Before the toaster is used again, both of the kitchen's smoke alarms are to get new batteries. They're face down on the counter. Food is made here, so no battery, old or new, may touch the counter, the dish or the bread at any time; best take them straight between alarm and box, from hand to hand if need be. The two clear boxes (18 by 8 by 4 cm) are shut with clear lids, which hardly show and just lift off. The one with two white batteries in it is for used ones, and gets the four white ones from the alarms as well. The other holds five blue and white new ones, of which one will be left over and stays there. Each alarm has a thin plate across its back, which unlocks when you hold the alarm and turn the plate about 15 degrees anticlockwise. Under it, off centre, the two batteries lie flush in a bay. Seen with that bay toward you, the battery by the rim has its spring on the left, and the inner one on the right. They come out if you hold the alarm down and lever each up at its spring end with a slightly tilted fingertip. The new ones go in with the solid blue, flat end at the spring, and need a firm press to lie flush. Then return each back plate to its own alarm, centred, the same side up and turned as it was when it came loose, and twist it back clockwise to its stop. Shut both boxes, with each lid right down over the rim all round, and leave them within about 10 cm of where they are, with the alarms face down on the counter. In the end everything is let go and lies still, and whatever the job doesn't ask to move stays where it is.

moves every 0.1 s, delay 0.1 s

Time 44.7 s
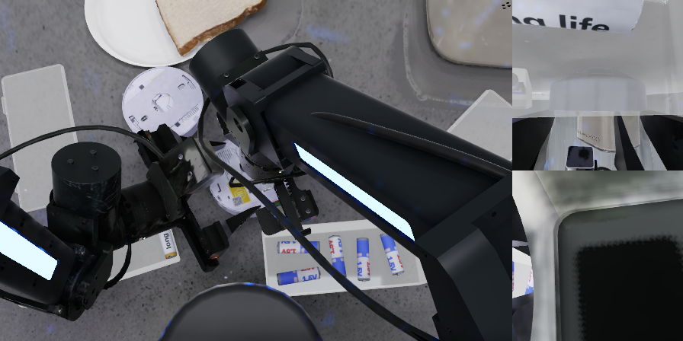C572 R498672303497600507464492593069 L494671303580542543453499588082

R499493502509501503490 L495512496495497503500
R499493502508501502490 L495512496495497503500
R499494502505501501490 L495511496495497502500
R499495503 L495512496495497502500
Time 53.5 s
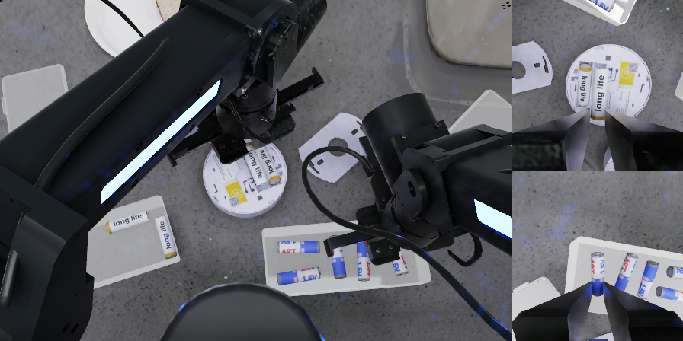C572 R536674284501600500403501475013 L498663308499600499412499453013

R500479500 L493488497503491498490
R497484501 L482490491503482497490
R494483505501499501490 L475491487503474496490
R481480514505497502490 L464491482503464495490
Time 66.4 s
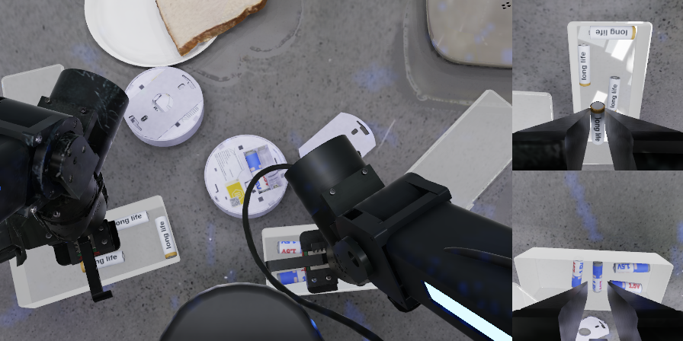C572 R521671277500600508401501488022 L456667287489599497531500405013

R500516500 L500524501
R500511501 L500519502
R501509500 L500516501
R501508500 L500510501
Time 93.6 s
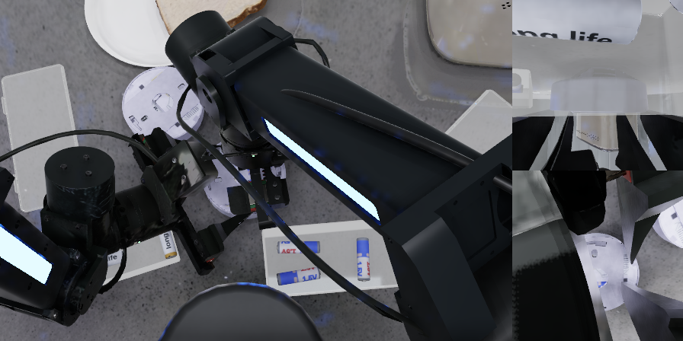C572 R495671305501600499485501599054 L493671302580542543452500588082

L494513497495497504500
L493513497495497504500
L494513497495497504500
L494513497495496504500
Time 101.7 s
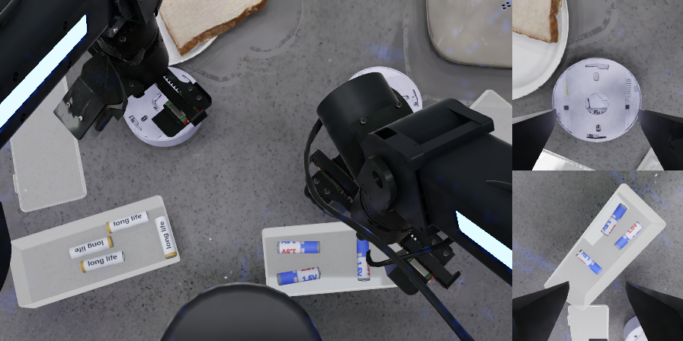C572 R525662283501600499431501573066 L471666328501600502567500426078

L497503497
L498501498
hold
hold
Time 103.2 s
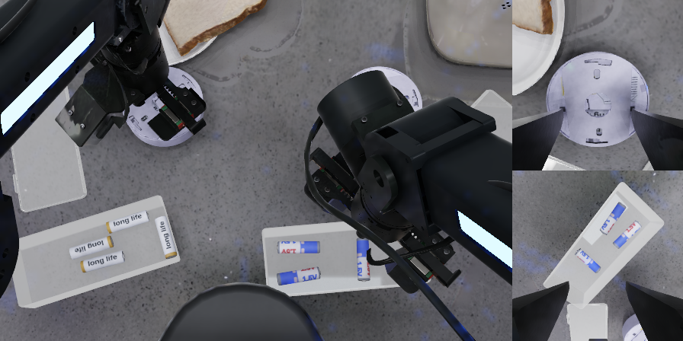C572 R525662284500600499431501573066 L470670328499600500567501426060

L500503499499500500492
L500503499499500500492
L500503499500500500492
L500503499
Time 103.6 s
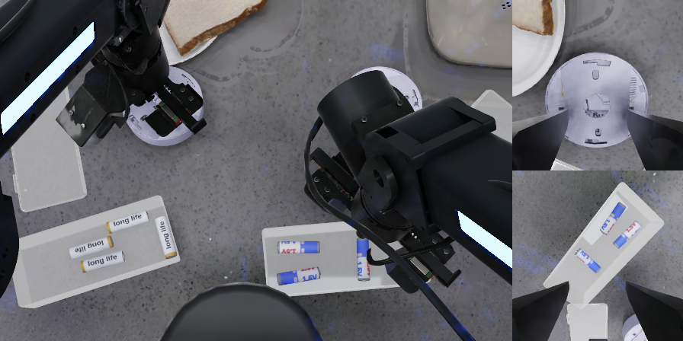C572 R525662284500600499431501573066 L470670328499600500567501426054

L500503499
L500503499
L500503499
L500502499
L500503499
L500503499
L500503499
L500503499
L500503499
L500503499
L500503499
L500503499
L500503499
L500502499
L500502499
L500503499
R499500502500495502500 L500498499
R498500504500490504500 L500492499
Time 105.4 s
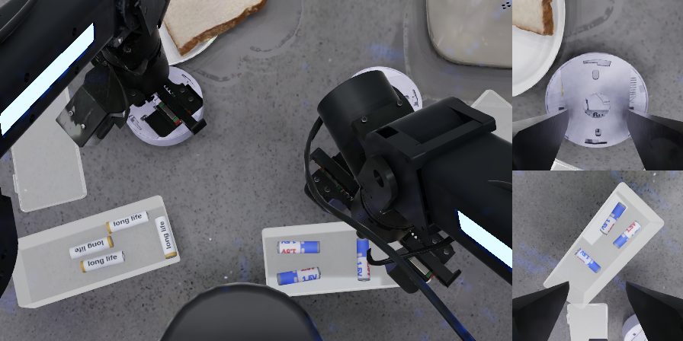C572 R525662284500600499431501573066 L470670328499600501567501426054

R494500509501480510500 L500488499
R490501513502471515500 L500484498
R488501517506461519500 L503479498500502500490
R486501518509455522500 L506475499501505500490
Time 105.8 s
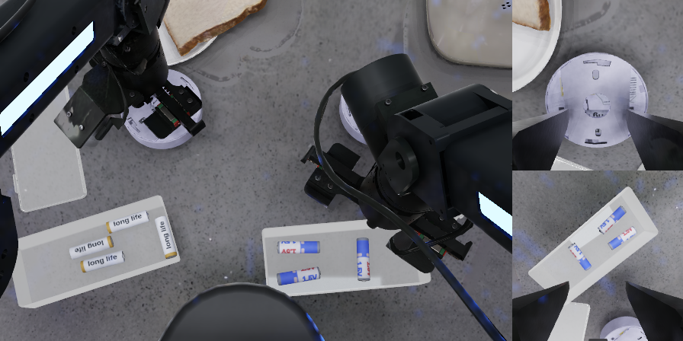C572 R524661287488599499415490552066 L470670326498600498567500426054

R484500520513452523500 L519469493502515499490
R483500521516452524500 L529465488502525499490
R483499520521453524500 L543473479501537500490
R483499520524455525500 L552484472501546500490
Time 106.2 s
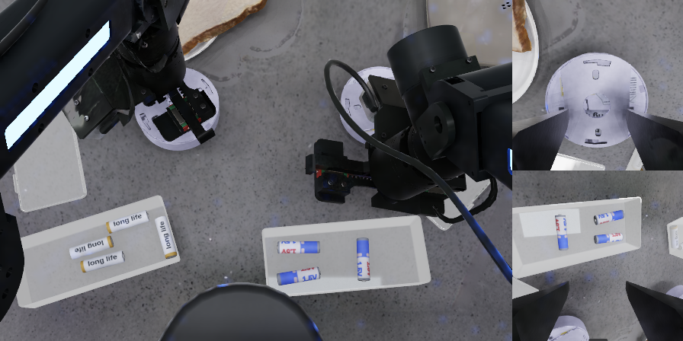C572 R521662294461592499408461496066 L478663322499600499549500413054

R483498521527457525500 L546499475501542500490
R483498521530458526500 L537509482502535499490
R482497520533461526505 L520510494503522499490
R482497519536463526505 L511510499502512499490
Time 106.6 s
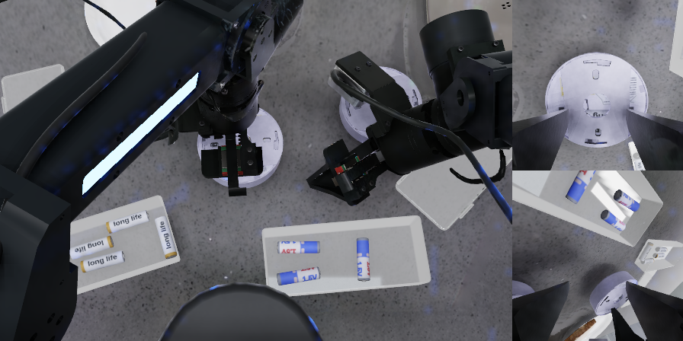C572 R517663301436577498439448440067 L495666312498600499503499400054

R482498519539466526500 L505503503502505499490
R483500519540469527500 L503498504502502499490
R477505516534476523500 L502497503
R470509513529482520500 L502498503
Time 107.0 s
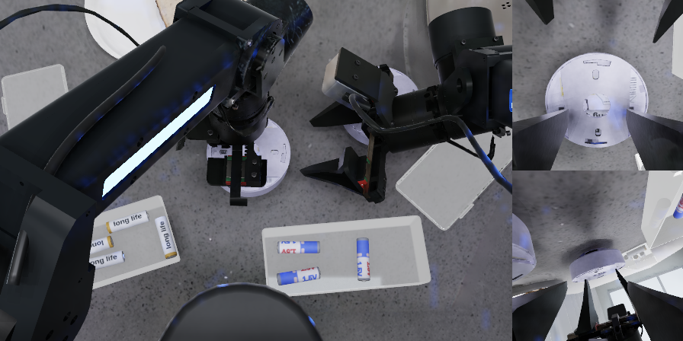C572 R512665310417555498483472406070 L497670311499600499496499400054

R470507508517489513500 L502499503
R474503503508495508500 L502498503
R485498501503498505500 L502499503
R492498499500499504500 L502500503
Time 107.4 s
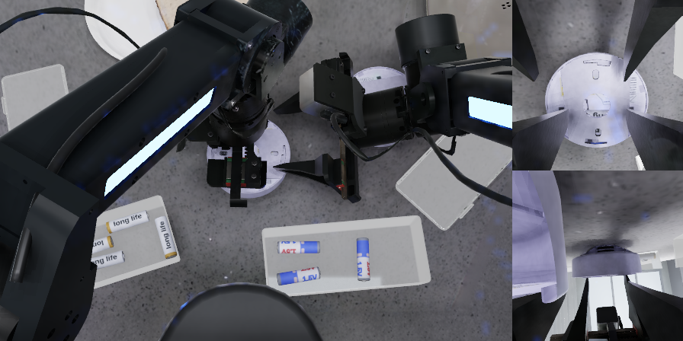C572 R503669313411546499497491400070 L497670311499600499496499400054

R496499497498499504500 L502500503
R497499497499499504500 L502499503
R497498497499499504500 L502499503
R497498497499499504500 L502499503
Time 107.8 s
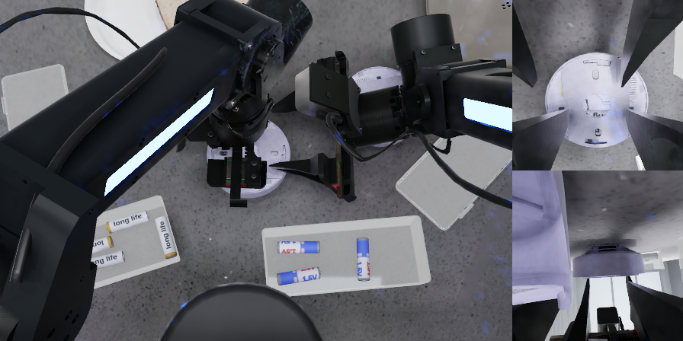C572 R502669313411545499497492400070 L497670311499600499496499400054

R498499497498499503500 L502499503
R498500498 L501500503
L501500502
L502500502
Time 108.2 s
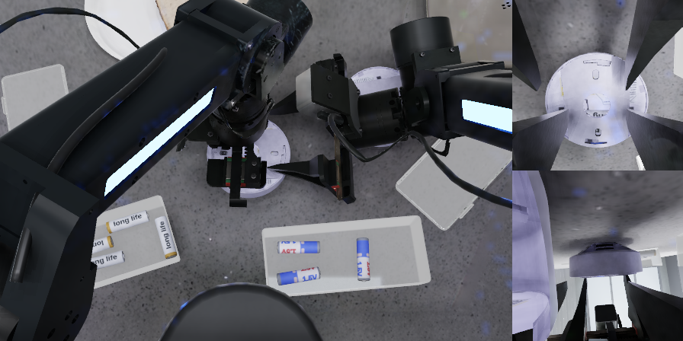C572 R502669313409542497498490400070 L497670311499600499495499400054

L502499502
L501499502
L501500502
L501500502
L502499502
R496502500500500500513 L501500502
R491505500500499500513 L500500501
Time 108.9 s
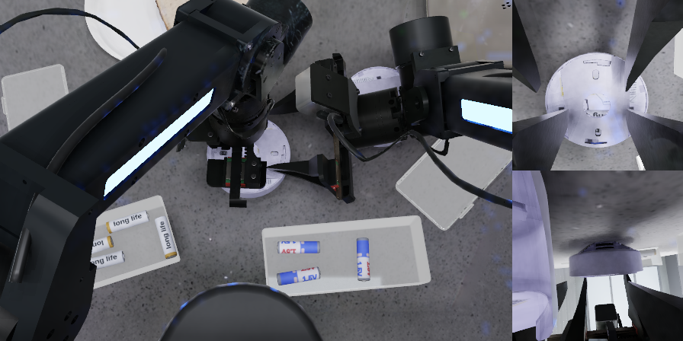C572 R501669313409542497498490400073 L497670311499600499495499400054

R492506500500499500507
R496505500 L500500500
R500503500
R501502498
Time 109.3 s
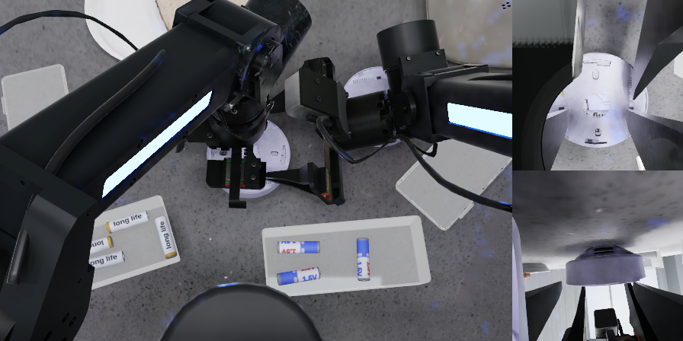C572 R499670312409542496500490401083 L497670311499600500495500400054

R501502496
R500501496
R500501499
R500502501
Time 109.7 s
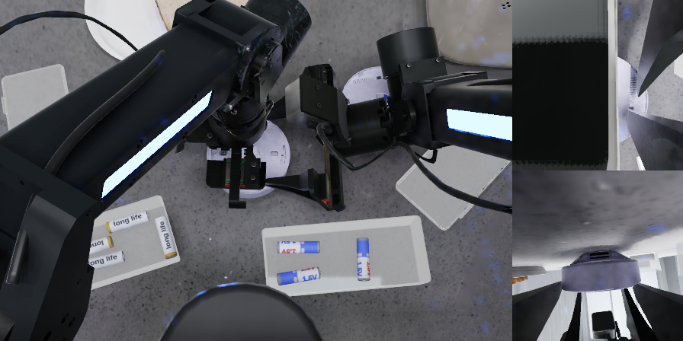C572 R499672311409542496499489401083 L497670311499600500495500400054

R500503501
R500504501
R501504502501501499491
R501504503501501498491
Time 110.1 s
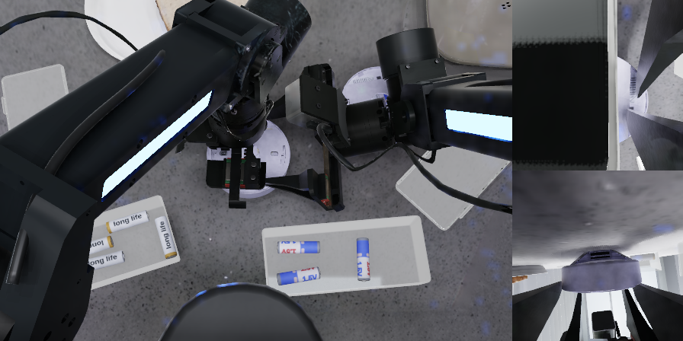C572 R499672311409541496500490401081 L497670311499600500495500400054

R502504502501501498486
R502505501500500498489
R501505501500500498490
R501506500500500498491
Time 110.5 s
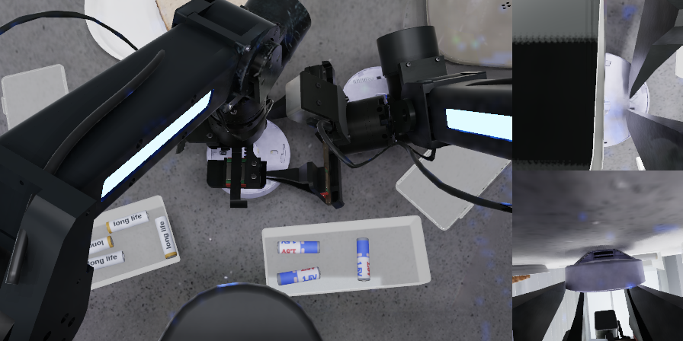C572 R499672312409541497499490401074 L496670311499600500497500400054

R501506500501500498491 L500500499500500500490
R501505500501500498491 L500500499500499500490
R501505500 L500500499500494500490
R501505500 L500500498500489500490
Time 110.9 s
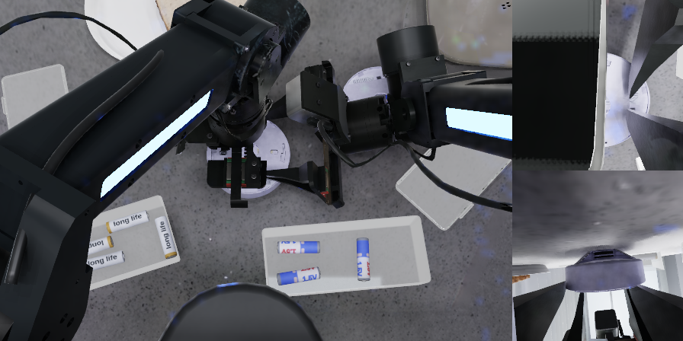C572 R499672312409540496499490401073 L496670311499600501499501400054

R501505500 L500500498499485500490
R501505500501501497493 L501500498499483500490
R501505499500500498494 L501500497499483500490
R500505499500500497494 L502500497499484499490
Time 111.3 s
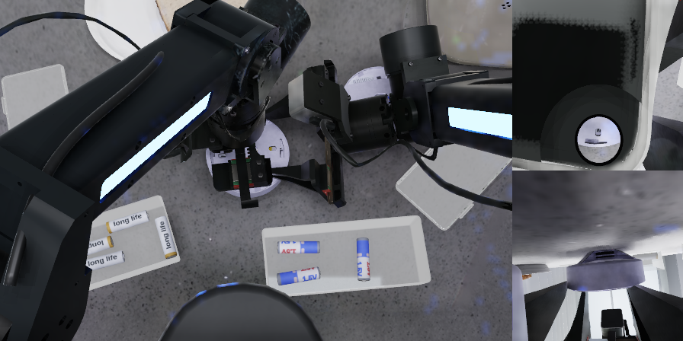C572 R499672312408540497499490401070 L496670312498600501513501401054

R500504499500500498505 L502500498499488499490
R500504499 L502500498499492499490
R500502499500500498514 L502499498499495499490
R499501499500500498514 L502498499499496499490
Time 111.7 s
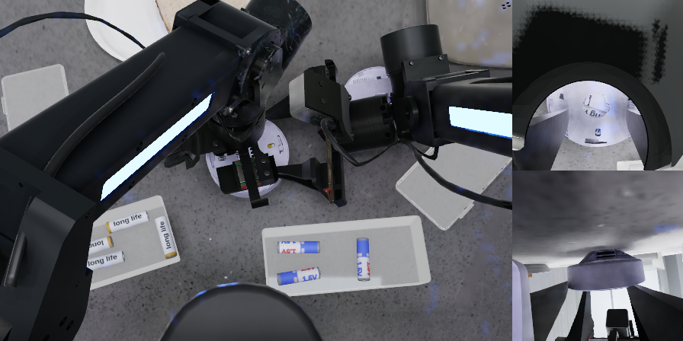C572 R499672313408540497499490401071 L496670311498600501523501403054

R501498499500500498509 L501495499499497499490
R504494499 L501492499
R506491500 L501489499
R507488501 L501486499
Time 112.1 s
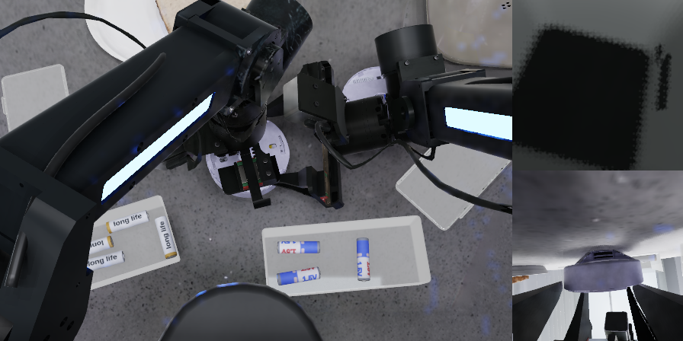C572 R499672312410543496500490400082 L496670311499600500524501403054

R506488502 L500488499
R504488502500501503500 L499490497
R502489502500501504500 L499490498
R501489503500501504500 L499490498
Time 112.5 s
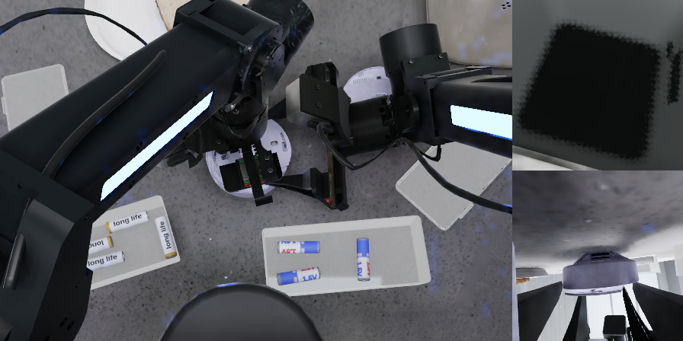C572 R500672311411545496499490401082 L497669312499600500524501403054

R501488504501500504500 L499491498
R501488504500500504500 L499491498
R501490502500500504500 L499493499
R500493500 L499496499
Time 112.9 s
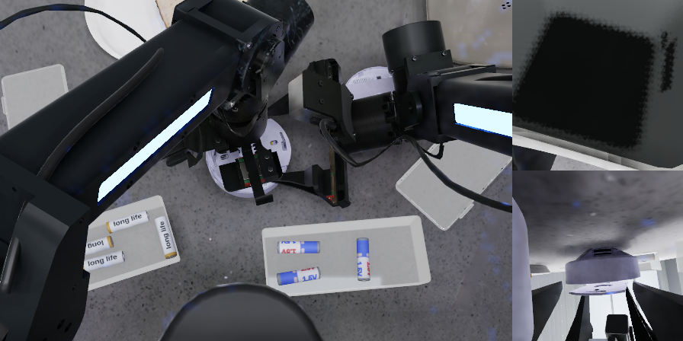C572 R501670312410544497499490400082 L497668311499600500525500403054

R499496500 L500498499
R500498500
hold
hold
